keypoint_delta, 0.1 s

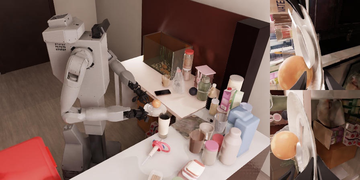R 100 1264 1508, 72 45 53, -37 89 -26, 5. L 111 1253 1626, 59 44 -68, -29 90 33, 26. Camera 1341, 0 56 83, 100 0 0

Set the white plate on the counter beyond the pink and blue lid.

R500500499498501499503492502 L492494507500505505503497501
